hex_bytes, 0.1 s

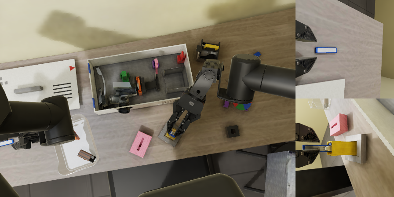R 91 867 34, -40 63 -67, 86 0 -51, 16. L -480 939 9, -68 71 -17, -23 0 97, 33. Camera 990, 0 99 17, 100 0 0

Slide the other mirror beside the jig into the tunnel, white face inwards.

81D80081A800800800FFF800800800800800800B4C
